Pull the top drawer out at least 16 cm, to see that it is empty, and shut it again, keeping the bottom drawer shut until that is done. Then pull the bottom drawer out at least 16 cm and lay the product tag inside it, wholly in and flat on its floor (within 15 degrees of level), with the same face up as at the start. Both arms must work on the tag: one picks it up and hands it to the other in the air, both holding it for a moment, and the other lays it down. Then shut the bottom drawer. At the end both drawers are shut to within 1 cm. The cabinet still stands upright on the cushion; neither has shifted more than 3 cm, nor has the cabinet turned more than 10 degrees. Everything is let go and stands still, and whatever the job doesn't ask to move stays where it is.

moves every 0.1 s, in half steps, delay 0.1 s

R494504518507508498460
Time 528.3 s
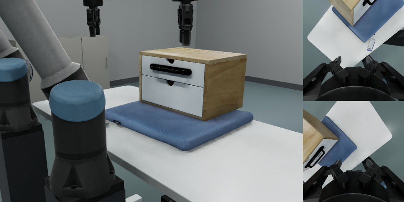C516 R520524465501600501498501400085 L440525560502600501499501400085

R488510536514514495460
R477518560523524490460
R470522573528528489463
R466524582532532487478
R466526582531534488489
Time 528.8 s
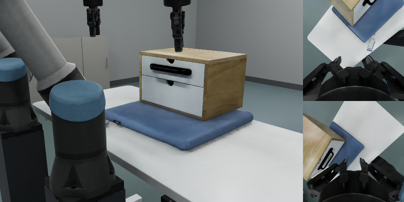C516 R517527476509598515483516403036 L440525560502600501499501400085

R466526582531534488500
R466526582531534488500
R466526582532532487500
R466526582532534487500
R466526582531534488500
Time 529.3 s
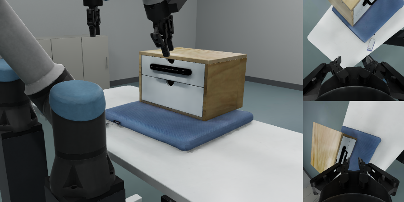C516 R510532495527590535462543418030 L440525560502600501499501400085

R466528582531534488500
R467530578531532488500
R469530574528530489500
R474526561523526492500
R478522549518520493500
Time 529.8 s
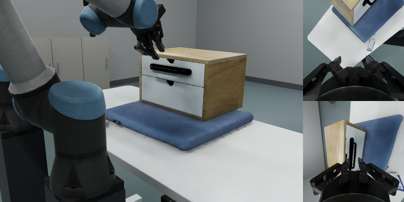C516 R503536514546576547449565444030 L440525560502600501499501400085

R488516523510512497500
R494512508
R498508496
R498508496
R498508496
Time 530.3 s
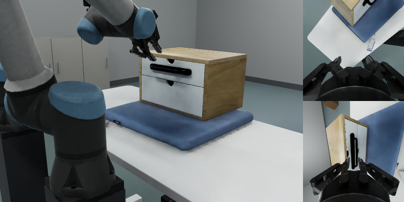C516 R501538518551571548447570452030 L440525560502600501499501400085

R500504497
hold
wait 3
R508514506
R516530512
R522544517498498499500
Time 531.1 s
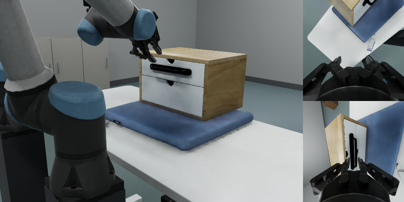C516 R502540518551572548447570452030 L440525560502600501499501400085

R524548518
R524546515
R522542514501500498500
R516530512
R513522512
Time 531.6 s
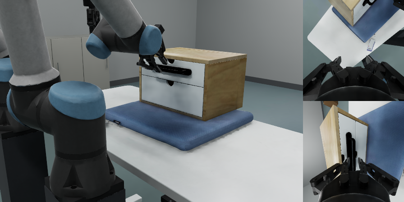C516 R507549522551571548448570451030 L440525560502600501499501400085

R508514509
R508510506
R505504504500500500470
R503500502500500500470
R500500503500500500472
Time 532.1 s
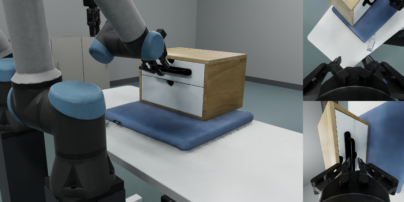C516 R508552523551571548448570451020 L440525560502600501499501400085

R500500503500498500488
R500500503500500500489
R499500502500500500489
R500500500500500500489
hold
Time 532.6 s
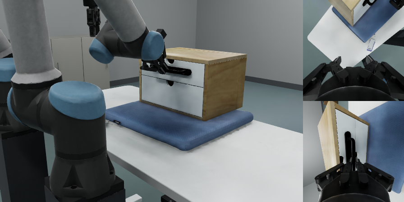C516 R509552523551571548448570451011 L440525560502600501499501400085

hold
hold
hold
R480500483
R462502464
R437502437
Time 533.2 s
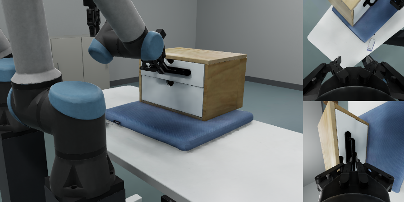C516 R507552522551571548448570451011 L440525560502600501499501400085

R427504427
R419504419
R419504419
R419504419
R420504420
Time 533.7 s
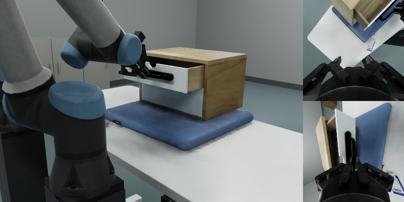C516 R488553503551571548448570451011 L440525560502600501499501400085

R434504435
R447502447
R472502474
R487500488
hold
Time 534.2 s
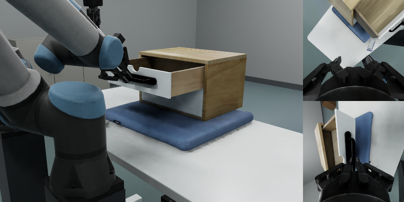C516 R478554493551571548448570451011 L440525560502600501499501400085

hold
hold
hold
R518500519
R537498538
R563498563
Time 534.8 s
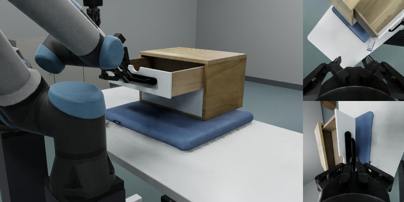C516 R480554494551571548448570451011 L440525560502600501499501400085

R575496574
R583496583
R585496584
R581496581
R580496580
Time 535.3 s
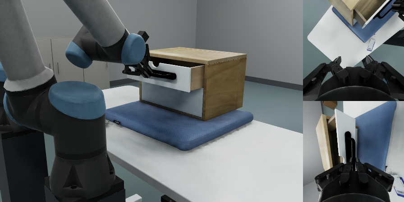C516 R496553511551571548448570451011 L440525560502600501499501400085

R561498561
R548500546
R530500530
R525500524
R513500512
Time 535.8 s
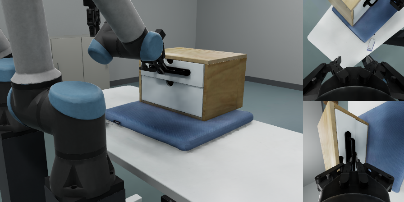C516 R508552523551571548448570451011 L440525560502600501499501400085

R508502506
R503502502
hold
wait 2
R502502501500500500519
R502500501500500500519
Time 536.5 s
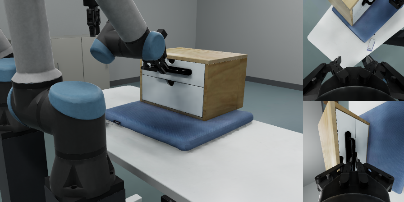C516 R509552524551571548448570451011 L440525560502600501499501400085

R501500498500500500519
R501500498497500500508
R485488484
R469472472
R454478458506500495500
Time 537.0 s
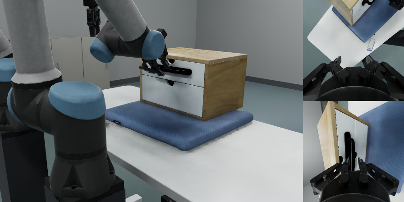C516 R508551523551572548448570450030 L440525560502600501499501400085

R454494455510500490500
R465536466518500483500
R480562480521500478500
R495586494525500474540
R500586497525500474540
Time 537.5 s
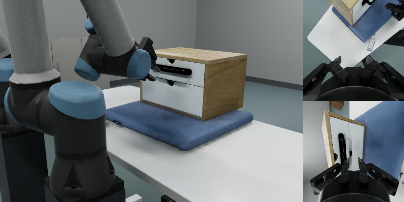C516 R500557516558559555457580459031 L440525560502600501499501400085

R508584506525500474540
R513584510525500474531
R524562521517500480518
R533538530510500487506
R538510536505500494500
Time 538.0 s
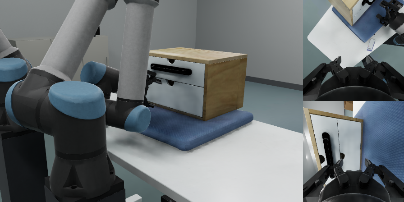C516 R504574519567537564473593475075 L440525560502600501499501400085

R536504535
R524500521
R511498508
hold
hold
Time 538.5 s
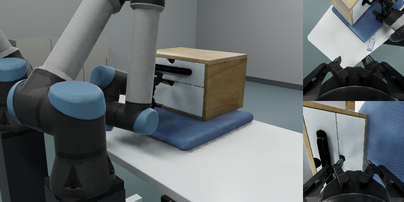C516 R509575524568535565475594476075 L440525560502600501499501400085

hold
R507500510
R514502518
R516504522
R515504516
R514504515
R512504511
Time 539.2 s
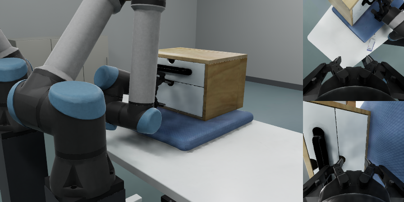C516 R512575528568534565475594476075 L440525560502600501499501400085

R510506510
R508508506
R506512505
R502514501
R502516501
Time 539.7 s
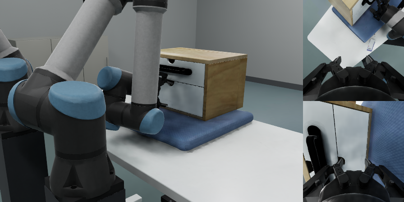C516 R514576529568534565475594477075 L440525560502600501499501400085

R501514498
R500512497
R496510495
R493510492
R493510492
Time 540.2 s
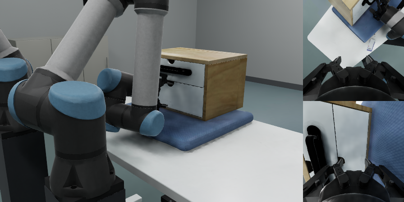C516 R514577529568533565476594477075 L440525560502600501499501400085

R493510492
R493510492
R492510491
R492510491
R492510491
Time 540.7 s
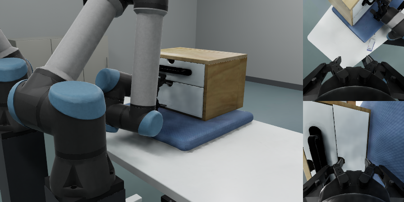C516 R513577528568533565476594477075 L440525560502600501499501400085

R493510492
R495510494
R495510494
R493510492
R493510492
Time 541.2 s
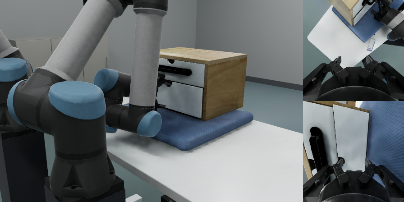C516 R512577527568533565476594477075 L440525560502600501499501400085

R493510492
R493510492
R493510492
R493508492
R495508494
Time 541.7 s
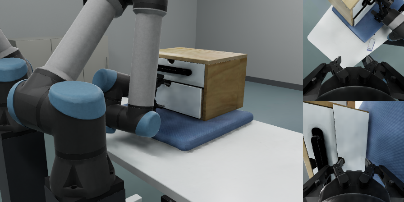C516 R511577526568533565476594477075 L440525560502600501499501400085

R493508492
R495508494
R496508495
R498508499
R497508498
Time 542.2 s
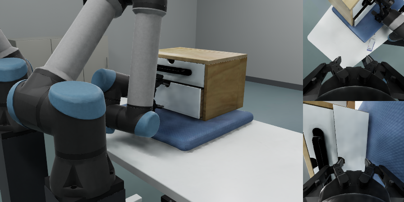C516 R510577526568533565476594477075 L440525560502600501499501400085

R498508496
R500508497
R498508499
R498508499
R500508497
R498508499
R498508499
R498498499 L500500500500486500500
R500486500 L500500500500472500500
R505488504495502506500 L500500500498438499500
R508498506494502508500 L500500500498416499500
R508510506489502512500 L500500500498398499500
R506514505488500513500 L500500500498398499500
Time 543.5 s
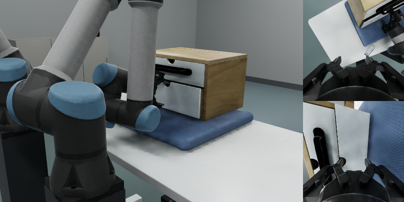C516 R511576526567539563471592473075 L440525560501600501547501412085

R502510501488500513500 L500500500498398499500
R495506496489500512500 L500500500498400499500
R482500481486500515500 L500500500498398499500
R468500469485500516500 L500500500498398499500
R452498454482500521500 L500500500498398499500
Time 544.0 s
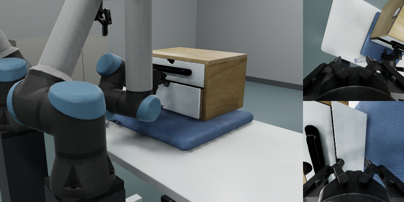C516 R510577525563551559463586465075 L440525560501600501594499466085

R444498448478502523500 L500500500498400499500
R433496437473502530500 L500500500498400499500
R427494430472500531500 L500500500498400499500
R423492427474500528500 L500500500498398499500
R424492428478500523500 L500500500498398499500
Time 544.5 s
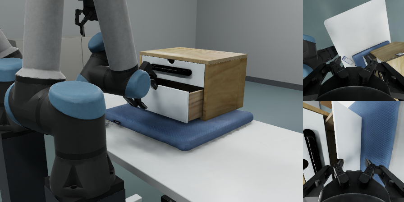C516 R494576510548576545445565448075 L440525559501600501585499552085

R426494429483500520500 L500500500498398499500
R427496430484500518500 L500500500498398499500
R439498444486500515500 L500500500500422500500
R453498457489502512500 L500500500500446500500
R475500476495500506500 L500500500500476500500
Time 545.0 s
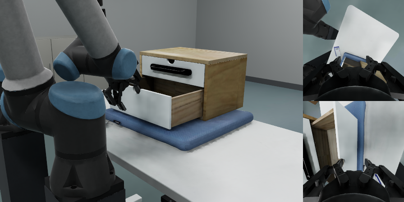C516 R480575498538586535438552441075 L440525560501600501536499593085

R488500489 L502498501500490500500
hold
hold
hold
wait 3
R500476500 L497514478500500500480
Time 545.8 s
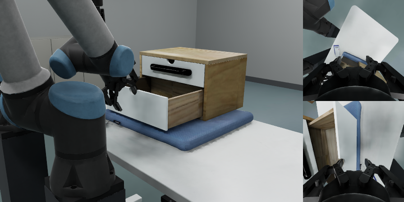C516 R478575495536587534437550441075 L441525560501600501529499596085

R502450501 L494530455500500500480
R509426502499504504500 L489550422499500502482
R514420501501506508500 L485560406
R532426494503516520500 L485566394500500503500
R544438488504524531500 L485568394
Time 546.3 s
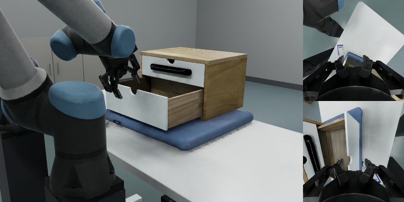C516 R480561495532589532432546443075 L438535543499600500529500596066

R555444484504530538500 L485570394500498503500
R555444484505530539500 L483572397499498504500
R556444485507530538500 L484584408
R555446484505530539500 L486596419
R555446484504530538500 L491612443
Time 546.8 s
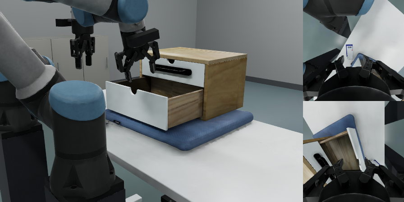C516 R490551491512595530411524462075 L435551522497600501528500596066

R555446484504528538500 L493620462
R547456488503524530500 L495626484
R537464491503520522500 L496628492
R521480496502510511500 L497612498
R511490498501504506500 L498598499
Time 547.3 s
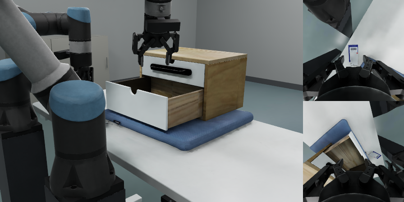C516 R500541488495595532402501480075 L435578516497600501528500596066

R504498501 L497578500
R504496501 L497568500
R504496501 L494538501
R504496501 L496518499
L497502500
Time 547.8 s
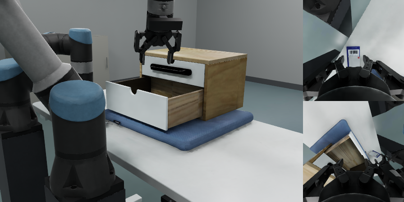C516 R500541488493595532402500481075 L435593516497600501528500596066

L497502500
L497502500
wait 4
L494510501500500503500
L489518502501500506500
L488524503
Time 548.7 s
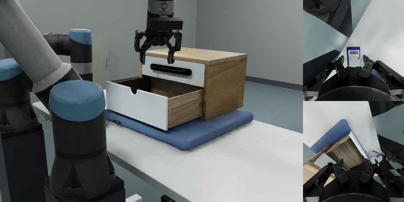C516 R501540488494595532402500481075 L434594516496600501528501596066

L490524503
L494522501
L497518500
L500514500
L500510500
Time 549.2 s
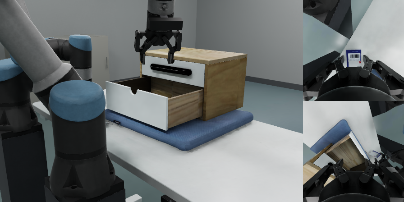C516 R501540488494595532402500481075 L432599516495600501528501596066

L500508500
L500504500
hold
hold
hold
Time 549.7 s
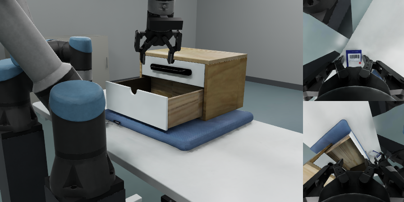C516 R501540488494595532402500481075 L432600516494600501528501596066

hold
L500502500500500500477
L500500500500500500477
L500500500500500500479
L500500500500500500491
L500500500500500500491
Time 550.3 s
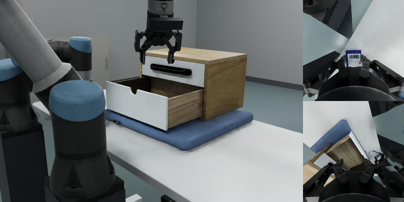C516 R501540488494595532402500481075 L432600516494600501528501596052

L500500500500500500491
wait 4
L500474500
L500450500
L503416500501510498490
L503400500501518498490
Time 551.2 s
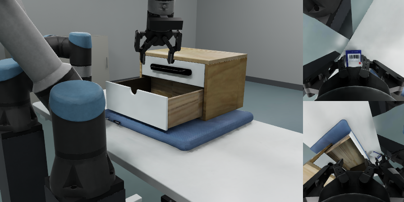C516 R501540488494595532402500481075 L432595516494600501528501596052

L504382498500532497490
L503380500498538499490
L506378499498544499490
L506378499500544500490
L525384496501546498490
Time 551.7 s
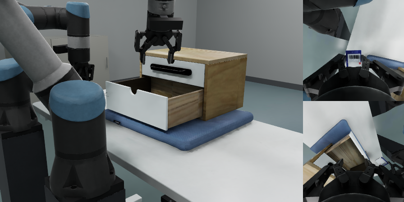C516 R501540488494595532402500481075 L432569516494600502553501585052

L544394495501546498490
L580426490500544500490
L601452489500542500490
L618480486500538500490
L620488488501534498490
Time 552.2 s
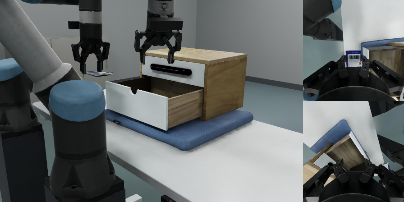C516 R501540488494595532402500481075 L447551514496600504579501562052

L621496486500532500490
L621496486500532500490
L622496487500532500490
L622496487500530500490
L618494489500530500490
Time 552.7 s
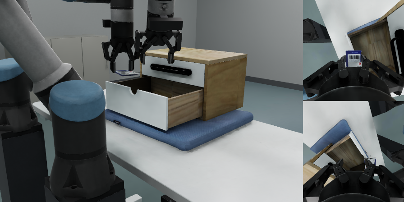C516 R501540488494595532402500481075 L474549510497600505592501539052

L614494488500530500490
L593496490501524498490
L573498493501518498490
L538498496501510498490
L517498500
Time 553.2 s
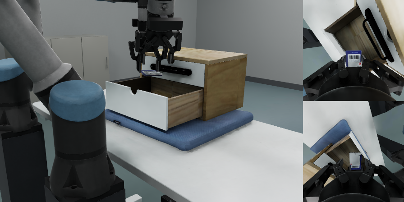C516 R501540488494595532402500481075 L496549508498600505598501520052

hold
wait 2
R499520504
R497540508
R496554509
R494552511
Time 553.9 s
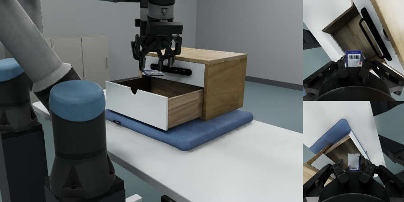C516 R501546489494595532402500481075 L496549508498600506598501519052

R496538509
R495524506
R497510500502502501460
R496506499502502501460
R496504499500500500460
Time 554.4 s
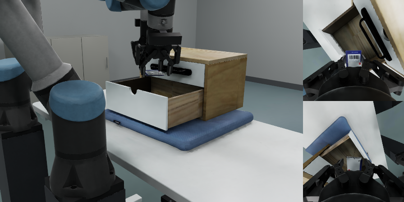C516 R501551490494594532402500482065 L496549508498600506598501519052

R496502499500500500460
R497502500500500500460
R497502500500500500460
R497502500500500500460
hold
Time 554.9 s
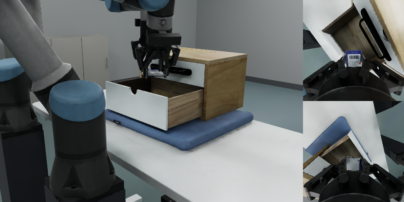C516 R500551490494594532402500482052 L496549508498600506598500519052

hold
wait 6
L501500498500500500518
L501500498500500500518
L501500498500500500518
L500500500500500500509
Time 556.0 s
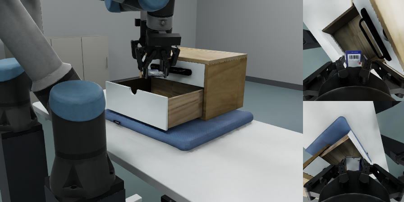C516 R500551490494594532402500482052 L496549508498600506598500519070

L484484511
L468468523
R509512514 L444470528504514498500
R519522532 L430484523509528494500
R527542540 L426504512516542492500
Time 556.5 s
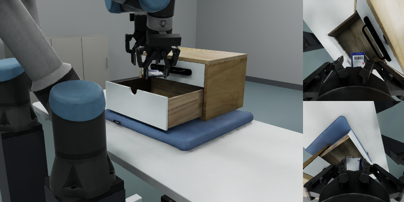C516 R501552491494594533402500482052 L490544511500600507599499515070

R529552537497498500490 L430514503519544492500
R531560536 L436522499519546492500
R532560537 L436522499517546490500
R528560536 L436520499517546490500
R523562535 L436520499519546492500
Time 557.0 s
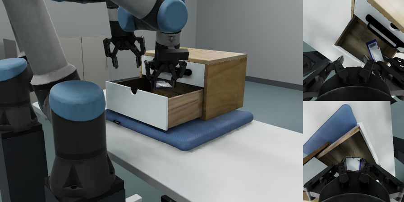C516 R508565501494595532402500481052 L473548511513597519597492475070

R512562531 L447518500515538494500
R504562531 L457516500511532496500
R497558528 L477508500507516498500
R495556526 L489504502506508499500
R497542518 L499502504
